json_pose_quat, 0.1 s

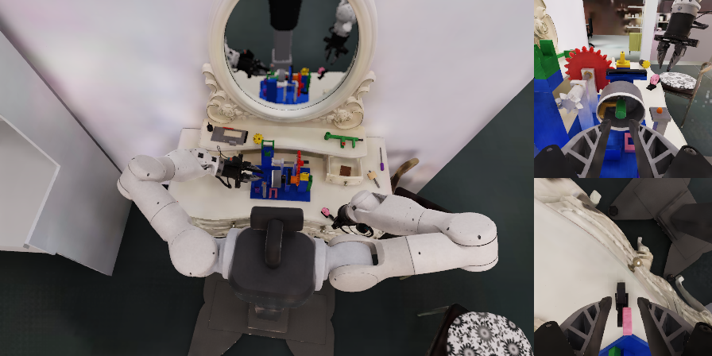R 259 -251 73, 20 16 -97, -67 74 -2, 31. L 407 69 117, 0 -94 -34, -100 -1 2, 20. Camera -199 12 1242, 47 2 -88, 6 -100 1
{"right": {"position": [0.259, -0.251, 0.073], "rotation": [0.124, -0.357, 0.925, 0.039], "gripper": 0.031}, "left": {"position": [0.407, 0.069, 0.117], "rotation": [0.409, 0.584, -0.574, 0.403], "gripper": 0.020}}

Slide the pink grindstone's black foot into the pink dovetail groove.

{"right": {"position": [0.259, -0.253, 0.072], "rotation": [0.124, -0.359, 0.924, 0.036]}}
